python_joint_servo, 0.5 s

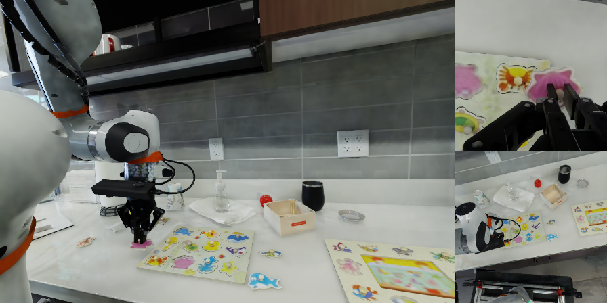R joints 23 -7 0 -165 15 154 -10, 302 141 73, -10 8 -99, -33 94 11, 11. Camera -8 -313 352, 88 46 -11, 46 -89 -7
arm.servo_j([0.403, -0.126, 0.003, -2.877, 0.254, 2.680, -0.174])
arm.gripper.move(0.011)

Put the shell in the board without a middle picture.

arm.servo_j([0.276, -0.085, -0.142, -2.817, 0.255, 2.600, -0.338])
arm.gripper.move(0.000)
